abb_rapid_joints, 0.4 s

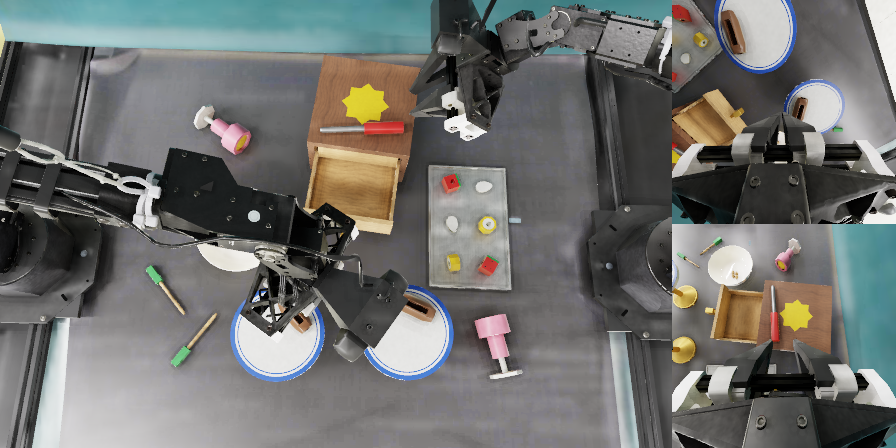R joints -39 -4 29 40 39 -63, 195 -98 165, 0 65 -76, 100 -2 -1, 29. L joints -7 12 0 -5 71 29, -66 36 148, -9 -11 -99, -82 57 1, 0. Camera -173 1 787, 29 1 -96, 3 -100 -1
T_ROB_R: MoveAbsJ [-38.9,-4.0,28.7,39.6,38.8,-62.8], vmax, fine, tool0;
T_ROB_R: g_MoveTo 29.2;
T_ROB_L: MoveAbsJ [-6.9,11.8,-0.1,-4.9,71.3,29.2], vmax, fine, tool0;
T_ROB_L: g_MoveTo 0.0;

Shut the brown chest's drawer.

T_ROB_R: MoveAbsJ [-45.7,-6.8,31.9,40.0,38.9,-63.3], vmax, fine, tool0;
T_ROB_R: g_MoveTo 29.6;
T_ROB_L: MoveAbsJ [-2.1,19.2,-5.5,-1.9,71.2,18.2], vmax, fine, tool0;
